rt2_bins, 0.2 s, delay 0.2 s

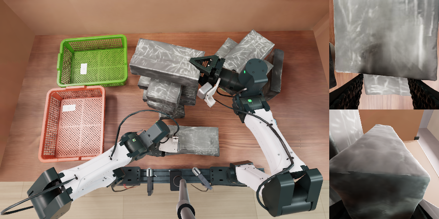R 340 -54 358, 41 91 -2, 5 0 100, 48. L 140 47 88, 20 -37 -91, -97 6 -24, 61. Camera 15 26 913, 31 2 -95, 0 -100 -2

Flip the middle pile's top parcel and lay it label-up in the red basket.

0 133 139 136 136 149 136 243 130 130 150 123 126 133 1
